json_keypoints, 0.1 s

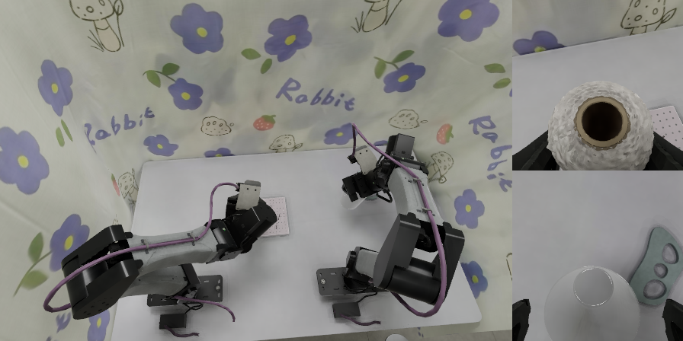R 259 -281 119, 41 13 -90, 34 -94 2, 89. L 224 49 126, 85 -12 -52, -18 -98 -7, 51. Camera -149 37 898, 52 -2 -86, -6 -100 -1
{"right": {"points": [209.0, -296.9, 227.4, 240.0, -230.1, 118.1, 277.1, -332.6, 120.4]}, "left": {"points": [122.0, 62.6, 187.9, 217.4, 14.0, 123.2, 230.0, 83.4, 128.3]}}

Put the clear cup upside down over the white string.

{"right": {"points": [208.0, -296.9, 203.8, 237.8, -229.4, 94.5, 274.9, -332.5, 95.9]}, "left": {"points": [123.9, 56.0, 186.2, 218.8, 10.2, 119.4, 231.0, 77.0, 125.8]}}
